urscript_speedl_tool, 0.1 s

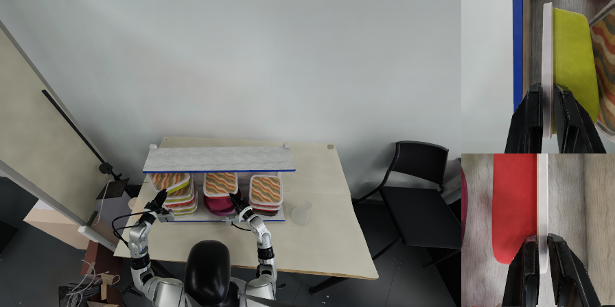R -8 802 448, -62 0 79, -1 -100 -1, 9. L -277 724 424, 33 0 94, 0 100 0, 9. Camera 1016, -1 76 65, 100 1 0

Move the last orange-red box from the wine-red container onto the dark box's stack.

speedl(in_tool([-0.002, 0.028, 0.000, -0.06, -0.01, -0.05]), a=5) # right
rq_move(255) # right
speedl(in_tool([0.000, 0.000, 0.000, 0.00, 0.00, 0.00]), a=5) # left
rq_move(255) # left
